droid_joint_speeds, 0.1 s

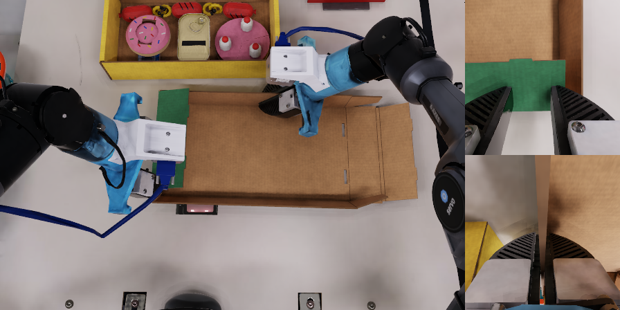R joints 6 123 -84 46 59 -108, 407 -86 167, 2 62 -78, -100 3 -1, 2. L joints -24 95 -65 -21 59 79, 276 88 223, 1 -33 -94, -100 5 -2, 36. Camera 122 -29 834, 27 1 -96, 0 -100 -1

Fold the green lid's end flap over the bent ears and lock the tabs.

[-0.01, 0.01, -0.01, 0.01, -0.02, 0.00, 1.00, -0.12, -0.14, 0.16, 0.06, -0.19, -0.61, 0.45]
